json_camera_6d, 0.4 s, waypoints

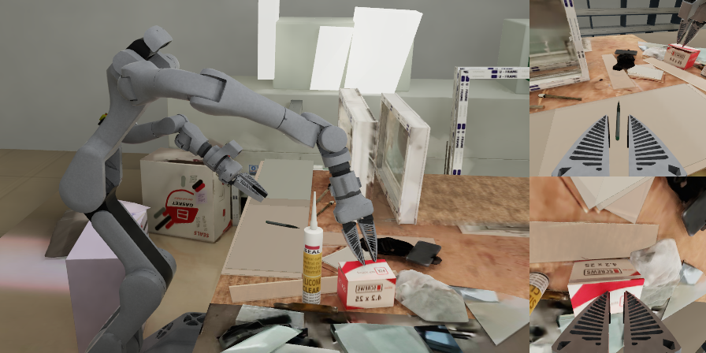R 277 220 1506, 31 95 6, 94 -31 10, 23. L -12 66 1942, 77 63 -10, -37 32 -87, 31. Camera 840, 0 -94 -34
{"right": {"position": [0.277, 0.220, 1.506], "rotation": [-0.118, -0.029, 0.993, 0.945, -0.312, 0.103], "gripper": 0.023}, "left": {"position": [-0.012, 0.066, 1.942], "rotation": [0.514, -0.709, -0.483, -0.372, 0.324, -0.870], "gripper": 0.031}}

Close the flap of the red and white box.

{"right": {"position": [0.277, 0.224, 1.513], "rotation": [-0.114, -0.040, 0.993, 0.947, -0.308, 0.096], "gripper": 0.024}, "left": {"position": [-0.012, 0.067, 1.942], "rotation": [0.514, -0.708, -0.484, -0.372, 0.324, -0.870], "gripper": 0.032}}
